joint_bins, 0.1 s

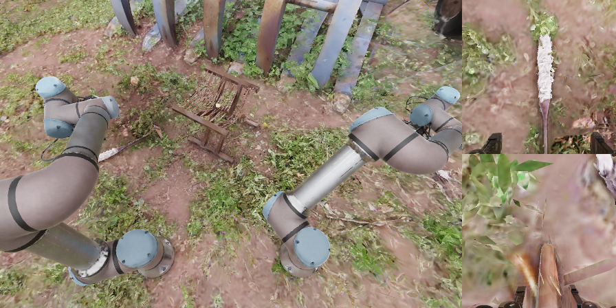R joints 33 -39 61 -109 -92 4, 528 -877 35, -6 0 -100, 87 50 -5, 45. L joints 106 -84 107 -119 -93 77, 482 549 215, 13 -2 -99, 86 50 11, 88. Camera -145 -40 1075, 51 2 -86, 0 -100 -2

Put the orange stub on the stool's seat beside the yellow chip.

128 128 128 128 128 128 131 128 128 128 128 128 128 254
